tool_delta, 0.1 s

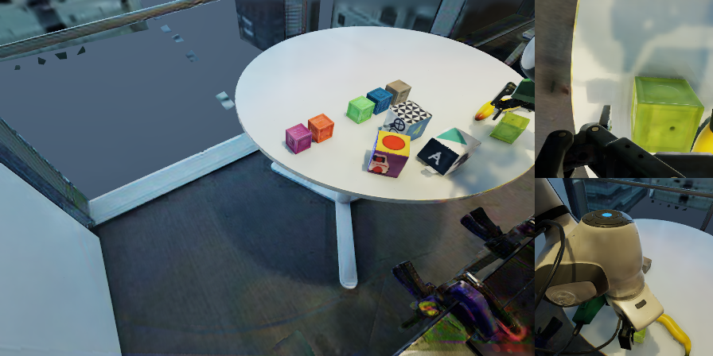R 624 481 536, 12 99 12, -75 1 66, 88. Camera 526, -5 78 63, 100 6 0

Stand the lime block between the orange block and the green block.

R495503514500500498460
